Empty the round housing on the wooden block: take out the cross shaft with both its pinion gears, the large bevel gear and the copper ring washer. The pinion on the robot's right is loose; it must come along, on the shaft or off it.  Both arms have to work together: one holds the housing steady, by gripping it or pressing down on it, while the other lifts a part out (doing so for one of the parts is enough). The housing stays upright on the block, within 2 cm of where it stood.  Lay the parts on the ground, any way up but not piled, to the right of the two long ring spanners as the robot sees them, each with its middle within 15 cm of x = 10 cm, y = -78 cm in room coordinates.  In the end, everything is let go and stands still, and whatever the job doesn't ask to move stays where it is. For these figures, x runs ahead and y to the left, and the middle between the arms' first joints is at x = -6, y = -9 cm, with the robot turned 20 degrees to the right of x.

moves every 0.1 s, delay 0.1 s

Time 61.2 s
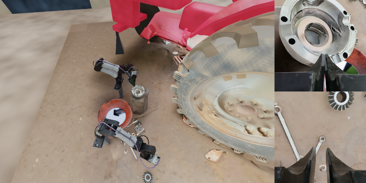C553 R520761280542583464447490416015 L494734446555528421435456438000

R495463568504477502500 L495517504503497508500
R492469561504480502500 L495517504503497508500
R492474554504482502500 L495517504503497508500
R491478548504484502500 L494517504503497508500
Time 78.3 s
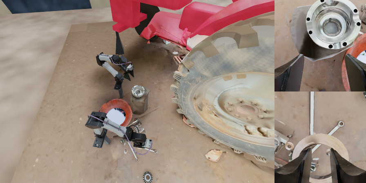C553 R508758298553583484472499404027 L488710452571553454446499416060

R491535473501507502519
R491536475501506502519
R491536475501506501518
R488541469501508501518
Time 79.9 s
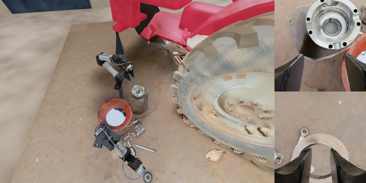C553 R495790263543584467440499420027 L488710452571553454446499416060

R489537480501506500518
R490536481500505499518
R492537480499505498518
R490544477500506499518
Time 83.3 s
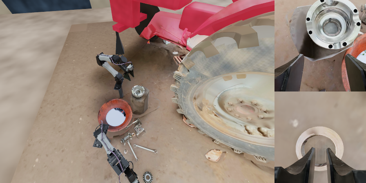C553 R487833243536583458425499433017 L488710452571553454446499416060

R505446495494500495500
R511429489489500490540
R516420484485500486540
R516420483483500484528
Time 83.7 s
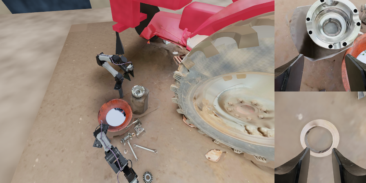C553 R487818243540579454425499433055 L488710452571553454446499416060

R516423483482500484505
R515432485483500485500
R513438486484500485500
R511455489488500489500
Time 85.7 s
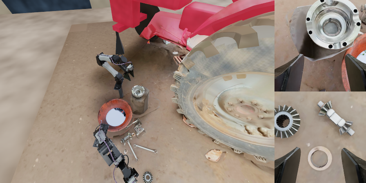C553 R492791237554558439425499434060 L488710452571553454446499416060

hold
hold
hold
hold
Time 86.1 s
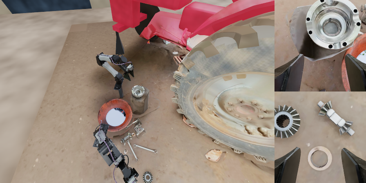C553 R492791237554558439425499434060 L488710452571553454446499416060

hold
hold
hold
hold
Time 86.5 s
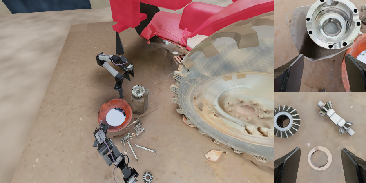C553 R492791237554558439425499434060 L488710452571553454446499416060

done
